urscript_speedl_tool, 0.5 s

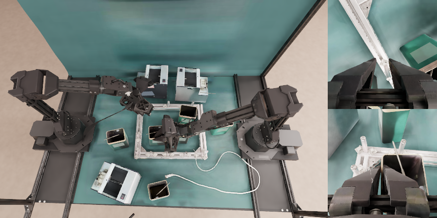R -35 858 276, -84 55 -6, -7 0 100, 2. L -106 840 399, 14 99 -2, 90 -13 -42, 19. Camera 979, 1 89 45, 100 -1 0

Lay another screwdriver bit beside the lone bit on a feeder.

speedl(in_tool([0.000, 0.000, 0.000, 0.00, 0.00, 0.00]), a=5) # right
rq_move(255) # right
speedl(in_tool([-0.078, 0.071, -0.024, -0.24, -0.32, 0.28]), a=5) # left
rq_move(187) # left
